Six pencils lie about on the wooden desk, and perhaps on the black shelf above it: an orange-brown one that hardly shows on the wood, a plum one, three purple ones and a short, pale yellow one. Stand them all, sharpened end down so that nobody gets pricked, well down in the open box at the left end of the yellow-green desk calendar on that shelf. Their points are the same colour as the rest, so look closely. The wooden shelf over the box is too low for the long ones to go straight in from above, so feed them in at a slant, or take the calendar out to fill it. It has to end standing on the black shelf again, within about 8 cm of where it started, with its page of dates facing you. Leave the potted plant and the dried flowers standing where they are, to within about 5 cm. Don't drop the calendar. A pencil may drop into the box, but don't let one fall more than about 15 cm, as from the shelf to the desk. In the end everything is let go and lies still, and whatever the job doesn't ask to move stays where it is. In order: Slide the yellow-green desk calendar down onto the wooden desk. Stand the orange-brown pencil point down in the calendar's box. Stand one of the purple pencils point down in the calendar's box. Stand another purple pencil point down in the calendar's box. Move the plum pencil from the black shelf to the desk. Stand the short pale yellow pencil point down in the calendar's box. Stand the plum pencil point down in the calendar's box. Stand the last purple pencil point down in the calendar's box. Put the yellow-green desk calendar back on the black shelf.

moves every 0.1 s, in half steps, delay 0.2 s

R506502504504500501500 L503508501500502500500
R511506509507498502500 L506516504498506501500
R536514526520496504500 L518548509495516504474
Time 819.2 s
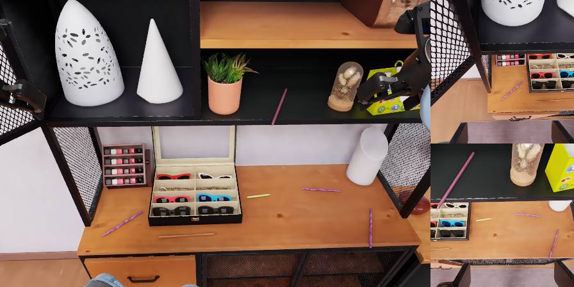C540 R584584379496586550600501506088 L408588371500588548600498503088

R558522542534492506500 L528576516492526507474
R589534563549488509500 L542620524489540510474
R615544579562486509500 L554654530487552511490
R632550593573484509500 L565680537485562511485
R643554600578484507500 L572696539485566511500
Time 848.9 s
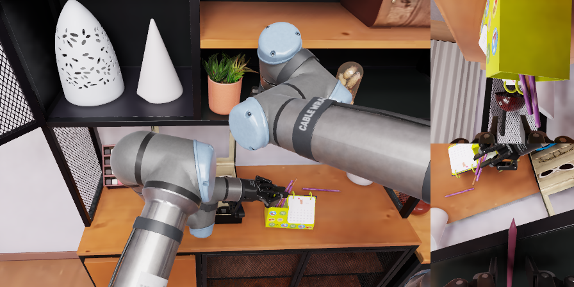C540 R545618425519582554406500534026 L564699422595526518479511597026

R499504498500500500492
R499502498500500500492
R496494489500500500495
R493488479500500500495
R490482470500500500495
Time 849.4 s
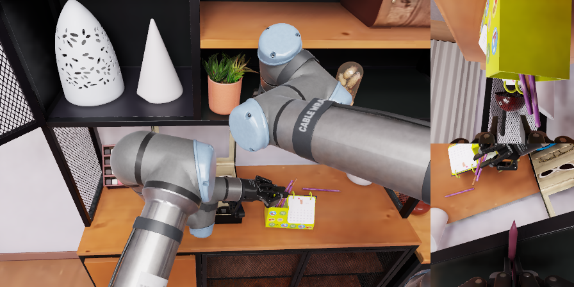C540 R545618425519582554406500534006 L564699422595526518479511597026

R488476464
R490480470
R493486479
R496492487
R497496492
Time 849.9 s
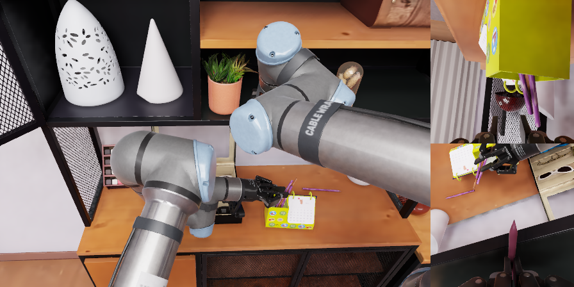C540 R544616421519582554406500534006 L564699422595526518479510597026

R499496496
hold
hold
hold
hold
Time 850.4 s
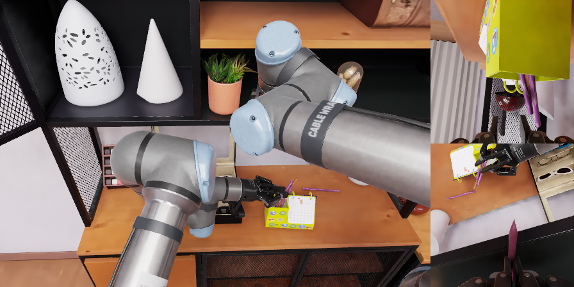C540 R543615420519582554406500534006 L564699422595526518479510597026

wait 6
R502498493 L495498497
R502496487498500501495 L489496497
R503484459492500503495 L470488493498498501500
R503474434486500503495 L451480491496498499500
R504454398470500510495 L434476493480488503536
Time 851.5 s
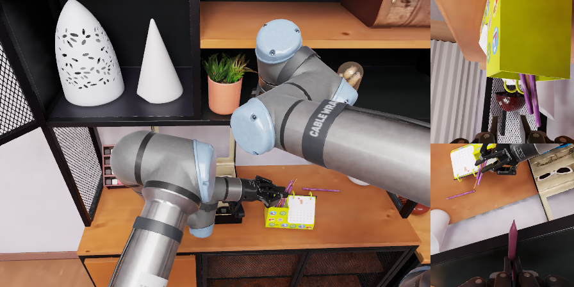C540 R543614419519582554406500534006 L563698422595526518479511597026

R505436370456500515495 L423476492466480505536
R510430347442502522495 L426486500437464508536
R514426333430506525495 L432498506415452512536
R536454338436516522495 L443510513396438512525
R555482349442526517495 L449520519383428510510
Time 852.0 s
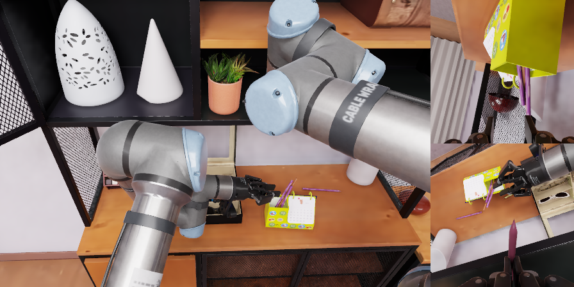C540 R544608404514591540406500534006 L554696421593531521471523593044

R583538382461538509495 L458530525376418508500
R607584411478546499495 L463536527373410505500
R624628450492548490495 L467544532374404502500
R636658478501548485495 L470548535375398500500
R642676507508544480495 L471554539377394499500
